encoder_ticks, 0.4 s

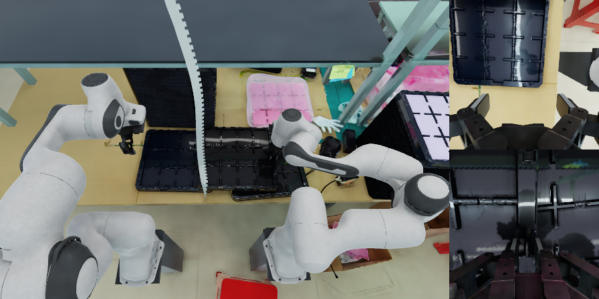R joints 84 -74 -94 -150 -84 106 10, 391 -289 83, 0 2 -100, -2 -100 -2, 20. L joints -1 -40 1 -152 -1 112 44, 332 299 320, -1 -2 -100, -100 -1 1, 85. Camera -156 -26 1135, 49 -2 -87, -2 -100 1
3009,1207,983,336,1088,3258,2160,20,2038,1593,2057,313,2037,3320,2551,85

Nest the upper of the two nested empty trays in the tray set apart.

3138,1213,981,360,1083,3255,2280,0,2038,1593,2057,313,2037,3320,2551,85
